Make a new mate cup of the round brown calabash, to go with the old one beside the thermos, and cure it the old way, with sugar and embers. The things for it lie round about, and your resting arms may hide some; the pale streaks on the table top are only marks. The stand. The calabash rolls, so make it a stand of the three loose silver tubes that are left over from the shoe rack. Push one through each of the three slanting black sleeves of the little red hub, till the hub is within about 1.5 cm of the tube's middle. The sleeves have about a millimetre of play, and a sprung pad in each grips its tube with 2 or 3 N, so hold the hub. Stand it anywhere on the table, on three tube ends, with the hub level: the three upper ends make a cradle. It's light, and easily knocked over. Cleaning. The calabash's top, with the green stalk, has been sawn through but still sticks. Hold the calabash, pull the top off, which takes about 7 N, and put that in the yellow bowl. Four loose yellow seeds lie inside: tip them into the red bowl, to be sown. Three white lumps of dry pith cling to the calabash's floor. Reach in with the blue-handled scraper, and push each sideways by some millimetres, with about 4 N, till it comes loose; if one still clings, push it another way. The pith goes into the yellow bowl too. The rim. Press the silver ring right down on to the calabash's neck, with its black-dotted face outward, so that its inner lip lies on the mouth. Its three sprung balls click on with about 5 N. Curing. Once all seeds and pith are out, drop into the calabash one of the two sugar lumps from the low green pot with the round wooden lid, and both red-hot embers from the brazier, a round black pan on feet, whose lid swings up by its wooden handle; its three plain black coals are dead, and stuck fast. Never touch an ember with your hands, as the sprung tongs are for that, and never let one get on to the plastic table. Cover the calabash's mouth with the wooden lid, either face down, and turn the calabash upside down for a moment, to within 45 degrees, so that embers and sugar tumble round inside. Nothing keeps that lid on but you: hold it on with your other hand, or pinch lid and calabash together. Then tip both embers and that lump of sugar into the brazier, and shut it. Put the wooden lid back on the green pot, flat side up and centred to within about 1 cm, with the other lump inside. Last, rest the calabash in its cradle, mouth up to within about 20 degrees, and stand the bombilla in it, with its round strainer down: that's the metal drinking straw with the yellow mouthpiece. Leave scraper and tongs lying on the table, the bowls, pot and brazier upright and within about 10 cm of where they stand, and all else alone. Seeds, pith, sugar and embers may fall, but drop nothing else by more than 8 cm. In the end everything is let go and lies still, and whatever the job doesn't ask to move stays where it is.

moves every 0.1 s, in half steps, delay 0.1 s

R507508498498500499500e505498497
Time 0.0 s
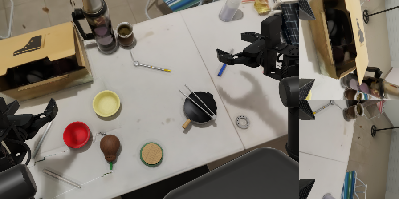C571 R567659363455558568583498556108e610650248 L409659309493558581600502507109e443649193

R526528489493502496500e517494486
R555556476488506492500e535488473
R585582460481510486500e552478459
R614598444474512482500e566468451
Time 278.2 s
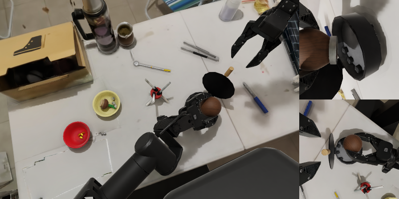C571 R572650337479594474424501565051e632558289 L562691311577545545468468589080e460654217

L489504509484484477490
L496500507489488482490
L495500509490488483490
L495500511488488478490
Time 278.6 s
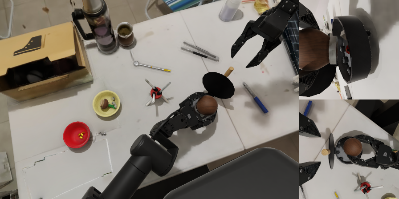C571 R572650337479594474424501565051e632558289 L560692313579538549455482587080e462655212

L493502508489490480490
L496500505496494491490e519504485
Le515504490
L504496499
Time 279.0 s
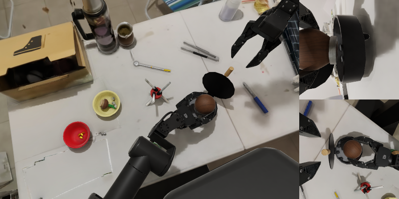C571 R572650337479594474424501565051e632558289 L559693314579533551448491585080e464656209

L504496501
L504496501
L504496501
L504496501
L504494501
L502496501
hold
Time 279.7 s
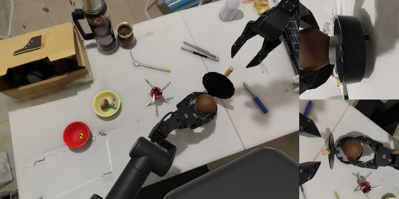C571 R572650337479594474424501565051e632558289 L559693314579533551448491585080e465656209

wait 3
L508496494507508512490
L512494489514516525490
L514490487519518528490
L512492487518518530490
L513496483516520530490
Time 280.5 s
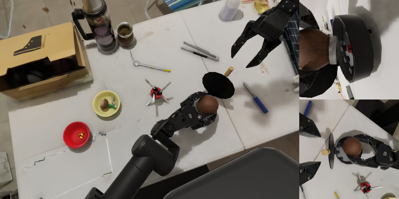C571 R572650337479594474424501565051e632558289 L561692312578543547462473588080e462655214

L512494487519520528490
L510498488518520530490
L508498486518518530490e474484547
L508496486519518528490e475482549
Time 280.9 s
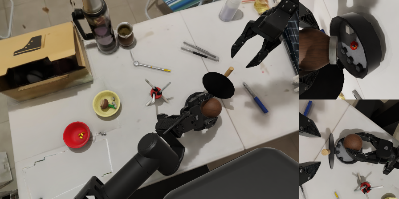C571 R572650337479594474424501565051e632558289 L563691309574552542479458588080e459653219

L506500487518520530490
L506500487518520530490
L506498487519520528490
L508496488519520528490
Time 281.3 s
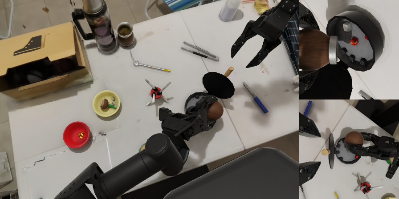C571 R572650337479594474424501565051e632558289 L564692306567563540504444583080e456649229

L503498490519520528490
L503496490519520528490
L498498491519520528490
L498496491519520528490
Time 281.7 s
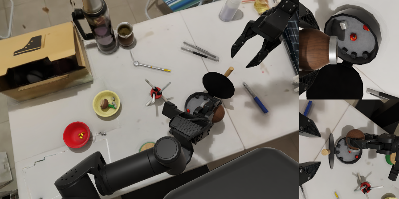C571 R572650337479594474424501565051e632558289 L564692304559570539525438574080e455646236

L496496493519520528490
L495494494519520526490
L493496496519520528490
L493498496519520528490
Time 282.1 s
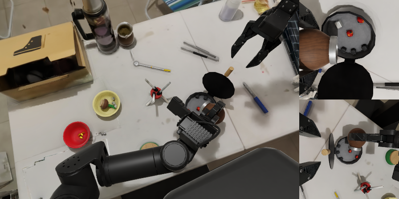C571 R572650337479594474424501565051e632558289 L563692303550576541548436561080e455642243

L495496496519520526490
L488496497519520528490
L488494499521520529490
L480488503524518526490
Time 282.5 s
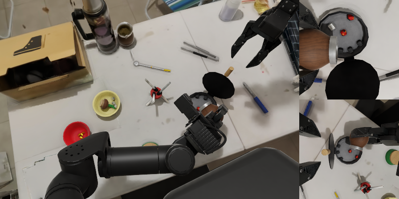C571 R572650337479594474424501565051e632558289 L561691302540580545568441544080e456636250

L472484502524514524490
L457478506529510521490
L447472512532508520490e468490495
L438472511532504520490e464494489
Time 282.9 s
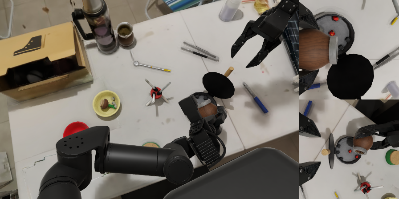C571 R572650337479594474424501565051e632558289 L553686304530575559582448524080e452632254

L440470512532504518490
L441470510532506518490
L438468513532504518490
L438468511532504518490e459492482
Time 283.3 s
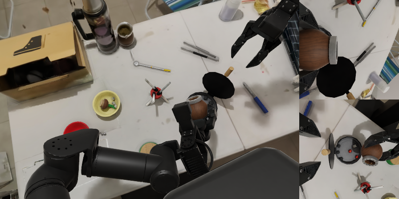C571 R572650337479594474424501565051e632558289 L543680306525563573588454511080e446629253

L438468511534504518490e457494477
L438472511532504518490
L441474510532504520490
L438474513532504520490
